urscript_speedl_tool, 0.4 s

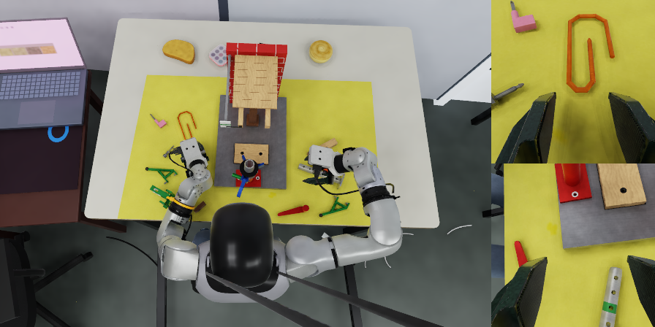R 184 888 256, -66 75 6, 14 4 99, 61. L -168 1000 369, -30 51 81, 94 1 35, 41. Camera 1024, 1 96 30, 100 -1 0

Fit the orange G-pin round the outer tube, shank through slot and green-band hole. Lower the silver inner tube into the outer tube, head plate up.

speedl(in_tool([-0.127, 0.014, -0.032, -0.12, -0.44, 0.17]), a=5) # right
rq_move(61) # right
speedl(in_tool([0.001, 0.000, 0.000, 0.00, 0.00, 0.00]), a=5) # left
rq_move(125) # left
